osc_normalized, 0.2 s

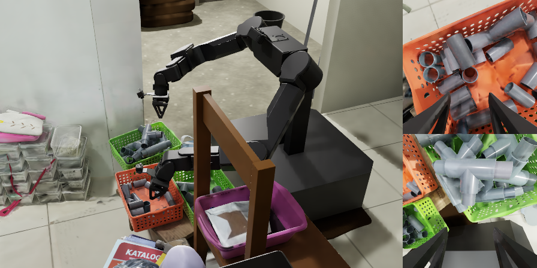R 456 -182 220, 11 24 -96, -33 -91 -26, 59. L 600 202 114, 41 -13 -90, -34 -94 -2, 49. Camera 859 1489 1279, -28 -78 -56, -94 34 0

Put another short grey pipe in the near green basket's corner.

[0.000, 0.000, 0.000, 0.000, 0.000, 0.000, -0.20, 0.012, -0.002, -0.028, -0.006, -0.007, 0.001, -0.04]
